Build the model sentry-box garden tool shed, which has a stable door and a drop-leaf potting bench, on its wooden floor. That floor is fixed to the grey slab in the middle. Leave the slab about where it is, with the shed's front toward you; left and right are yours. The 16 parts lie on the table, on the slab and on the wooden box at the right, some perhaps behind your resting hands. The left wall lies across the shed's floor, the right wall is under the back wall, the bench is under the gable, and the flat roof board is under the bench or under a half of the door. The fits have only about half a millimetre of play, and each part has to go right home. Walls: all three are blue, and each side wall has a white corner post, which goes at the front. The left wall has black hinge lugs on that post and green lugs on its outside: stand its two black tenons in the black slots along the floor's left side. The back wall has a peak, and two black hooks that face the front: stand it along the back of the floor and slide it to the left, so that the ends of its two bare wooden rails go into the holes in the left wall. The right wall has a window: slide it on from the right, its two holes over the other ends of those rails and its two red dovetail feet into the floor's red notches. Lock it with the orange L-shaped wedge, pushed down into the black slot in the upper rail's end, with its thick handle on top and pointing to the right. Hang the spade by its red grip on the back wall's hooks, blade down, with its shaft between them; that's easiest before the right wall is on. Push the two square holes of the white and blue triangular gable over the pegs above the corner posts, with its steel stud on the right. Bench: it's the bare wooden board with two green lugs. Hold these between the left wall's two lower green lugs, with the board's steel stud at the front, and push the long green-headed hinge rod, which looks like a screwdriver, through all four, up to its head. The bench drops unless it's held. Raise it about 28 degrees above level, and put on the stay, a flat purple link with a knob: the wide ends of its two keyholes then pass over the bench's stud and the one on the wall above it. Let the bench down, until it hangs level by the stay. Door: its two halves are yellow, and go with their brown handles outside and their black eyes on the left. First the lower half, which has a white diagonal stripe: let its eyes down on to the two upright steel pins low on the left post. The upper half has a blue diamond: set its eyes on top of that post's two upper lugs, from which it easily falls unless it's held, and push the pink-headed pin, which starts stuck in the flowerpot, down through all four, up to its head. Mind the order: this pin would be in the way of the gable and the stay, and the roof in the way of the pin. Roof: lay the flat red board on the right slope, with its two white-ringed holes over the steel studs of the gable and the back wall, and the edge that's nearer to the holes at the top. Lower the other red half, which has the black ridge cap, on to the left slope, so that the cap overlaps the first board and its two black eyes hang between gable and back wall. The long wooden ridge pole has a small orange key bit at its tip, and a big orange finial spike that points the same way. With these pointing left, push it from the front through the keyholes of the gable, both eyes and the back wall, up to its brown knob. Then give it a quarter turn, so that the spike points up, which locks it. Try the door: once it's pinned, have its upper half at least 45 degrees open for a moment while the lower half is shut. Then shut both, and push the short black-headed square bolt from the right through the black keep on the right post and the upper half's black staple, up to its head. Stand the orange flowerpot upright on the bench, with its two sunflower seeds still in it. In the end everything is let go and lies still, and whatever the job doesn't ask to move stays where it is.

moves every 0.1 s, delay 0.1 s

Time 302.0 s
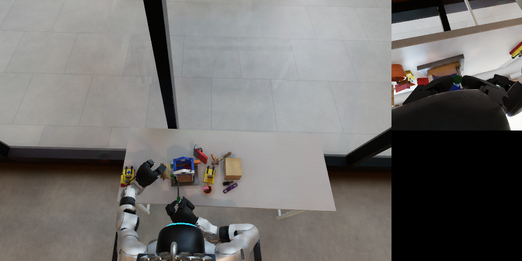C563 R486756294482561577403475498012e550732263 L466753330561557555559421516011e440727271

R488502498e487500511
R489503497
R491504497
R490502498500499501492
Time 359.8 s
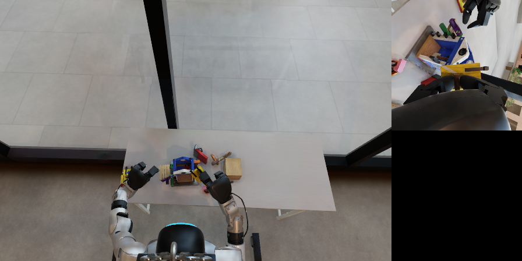C563 R510727311443559557451420534007e540741241 L458751327562556555558420516025e435726267

R489519487515500483497
R489520488515501483497
R489520489514501483497
R489520491514502483497
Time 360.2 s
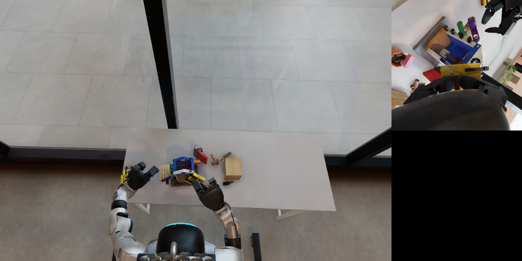C563 R507734307458560569433429520007e539741235 L458751327562556555558420516025e435726267

R489521492514502483497
R490523493514502483497e521493497
R490524494513502483497e543487513
R489525494513501484497
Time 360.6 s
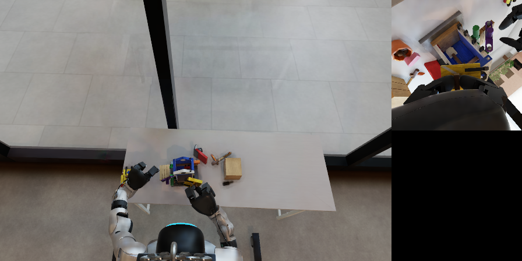C563 R503741306473554580417445509007e540740234 L458751327562556555558420516025e435726267

R489525496512504487497
R491529496511505486497
R493531496510505484497
R494533496509505483497
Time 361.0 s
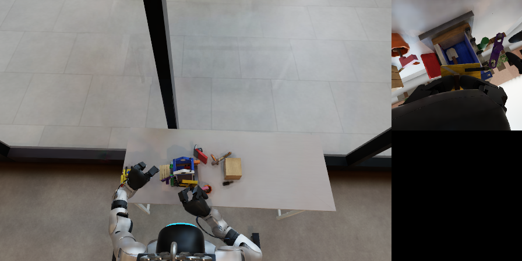C563 R498747306483542589408462501007e552735249 L458751327562556555558420516025e435726267

R499527495505504488497
R502525496504504489497
R502521499504504491497
R500518503506503490497
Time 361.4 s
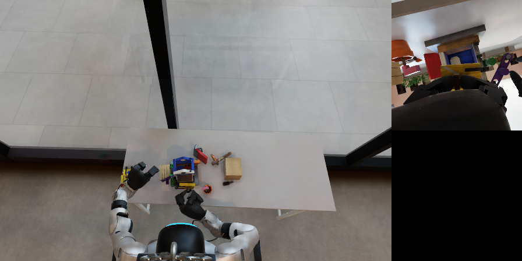C563 R495754305491535593403477500007e550732263 L458751327562556555558420516025e435726267

R502516502505503492497
R502512505504503493497
R502509507503503495497
R502507509502503496497
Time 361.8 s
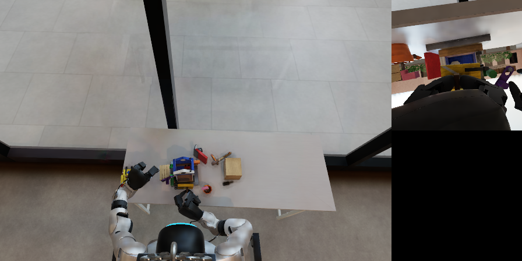C563 R495759306495530595401486499007e544732267 L458751327562556555558420516025e435726267

R502506510502503497497e489500506
R502506510502503497497e489499507
R503505507501503498497
R505504504499504499497
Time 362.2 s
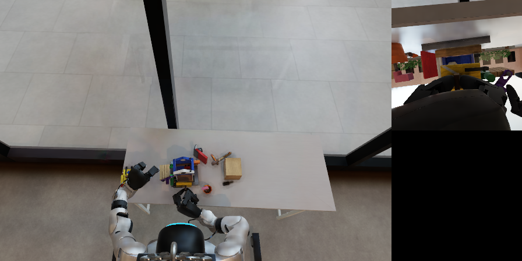C563 R493760308495526596401490498007e541732269 L458751327562556555558420516025e435726267

R504503503499504500497
R504501503500503501497
R503501503
R504501503
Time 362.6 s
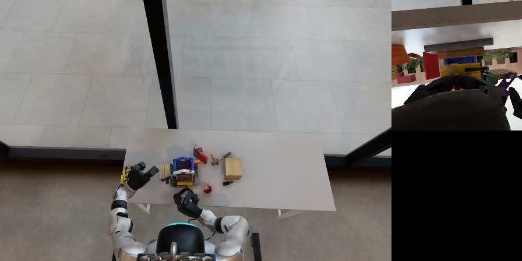C563 R494760308496527596400490499007e541732269 L458751327562556555558420516025e435726267

R504501504499503500497
R501500502
hold
hold
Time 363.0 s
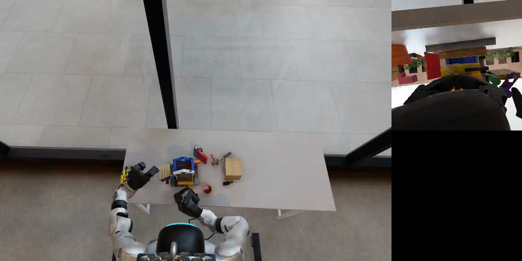C563 R494761309498527596400490501007e541732269 L458751327562556555558420516025e435726267

hold
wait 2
R500500499501500497497
R500500499502501495497
R498499497503499496497
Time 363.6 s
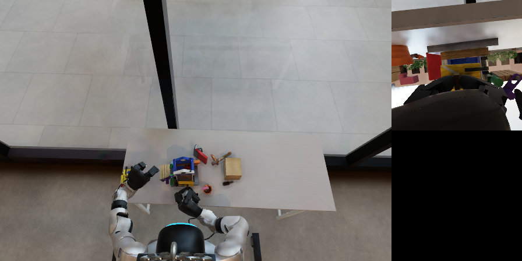C563 R495761309500528596400491503007e541732269 L458751327562556555558420516025e435726267

R499500497502499497497
hold
hold
hold
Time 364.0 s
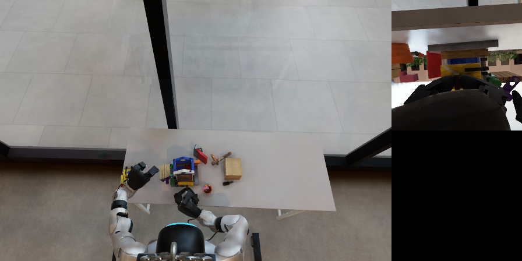C563 R495761309501527596400494503007e541732270 L458751327562556555558420516025e435726267

hold
hold
hold
hold
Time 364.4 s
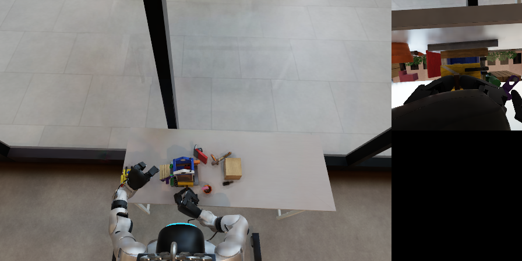C563 R494761309501526597400495502007e541732270 L458751327562556555558420516025e435726267

hold
R500499501
R500499501499500500497
R500499502
R500501503
R501501505
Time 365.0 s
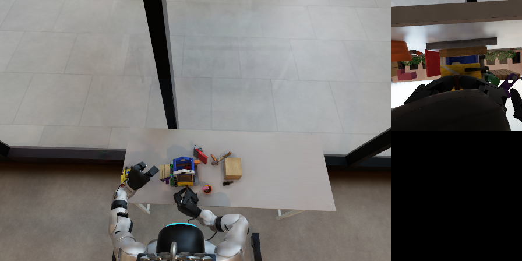C563 R494760309500525597400494501007e541731271 L458751327562556555558420516025e435726267

R501501507e495497506
R501500505e495497506
R502501503
R502500500
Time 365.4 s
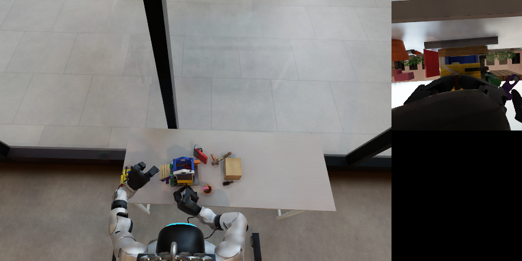C563 R494760310499526597400495501007e540730272 L458751327562556555558420516025e435726267

R502498502
R500498501
hold
R500499503
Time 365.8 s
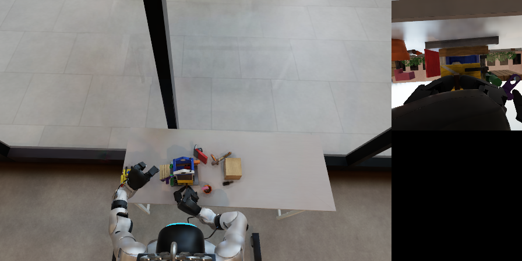C563 R494760311500526596400495502007e540730273 L458751327562556555558420516025e435726267

R500499505
R500500507
R501500508
R501499507
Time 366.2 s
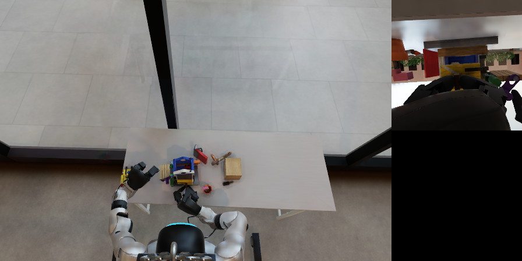C563 R494760311499526596400495501007e540730273 L458751327562556555558420516025e435726267

R501500504
R501500502
R501501502
R501502502
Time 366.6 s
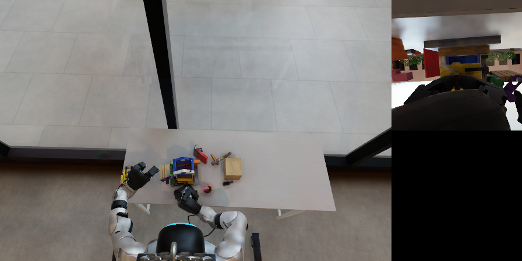C563 R494760312500526597400495501007e540730273 L458751327562556555558420516025e435726267

R501503502
R501505501
R501506501
R501506502
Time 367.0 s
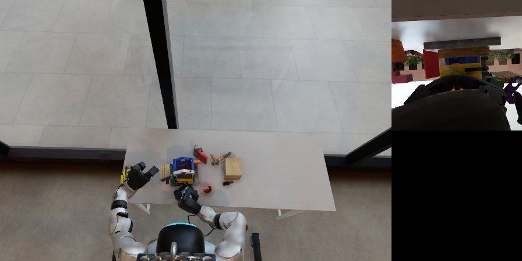C563 R494761312500526597400495501007e539731272 L458751327562556555558420516025e435726267

R501506502
R502506501
R502506501
R501506501
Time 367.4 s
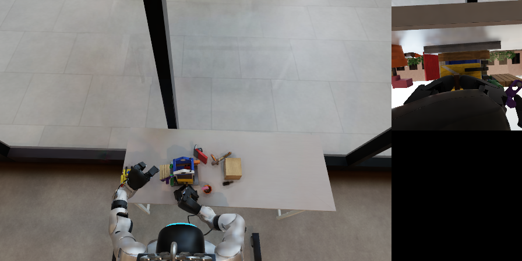C563 R494762312500526597400495501007e538732271 L458751327562556555558420516025e435726267

R501506501
R502504501
R502502501
R501502501
